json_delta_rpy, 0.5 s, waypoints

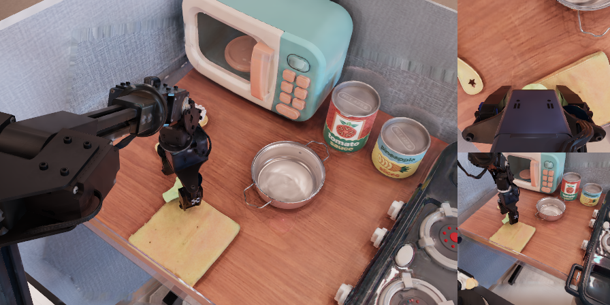R 287 100 29, 1 0 -100, -48 -88 0, 51. Camera 34 -159 596, 47 34 -81, 59 -81 0

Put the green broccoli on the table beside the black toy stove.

{"arm": {"position": {"x": -0.7, "y": -1.7, "z": -6.5}, "rotation": {"roll": -0.1, "pitch": 0.3, "yaw": -0.1}, "grip": 0.88}}
